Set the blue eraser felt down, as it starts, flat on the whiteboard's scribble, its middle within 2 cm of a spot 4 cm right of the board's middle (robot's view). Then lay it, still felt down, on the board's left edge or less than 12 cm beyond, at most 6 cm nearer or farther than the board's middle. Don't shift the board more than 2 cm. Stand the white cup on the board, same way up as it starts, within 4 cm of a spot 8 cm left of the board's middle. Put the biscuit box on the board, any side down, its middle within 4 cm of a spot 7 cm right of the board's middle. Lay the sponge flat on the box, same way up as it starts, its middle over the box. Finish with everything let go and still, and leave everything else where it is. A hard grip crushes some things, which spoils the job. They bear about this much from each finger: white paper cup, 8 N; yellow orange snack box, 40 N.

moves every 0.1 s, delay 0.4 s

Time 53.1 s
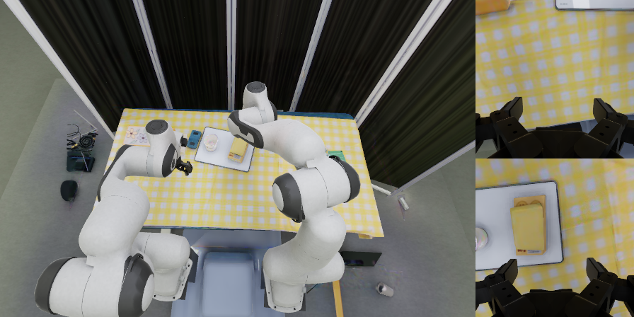C562 R519760412499600499595500469085e551651307 L439751363500600500598500478085e432647251

hold
hold
hold
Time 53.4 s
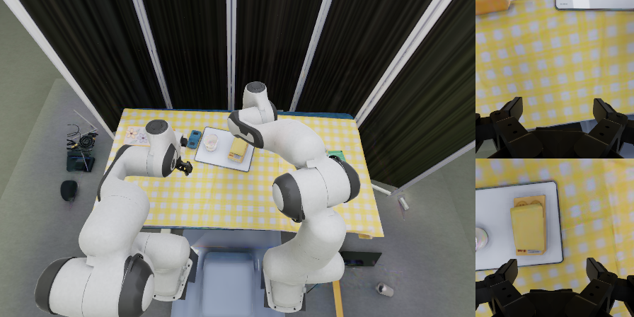C562 R519760412499600499595500469085e551651307 L439751363500600500598500478085e432647251

done
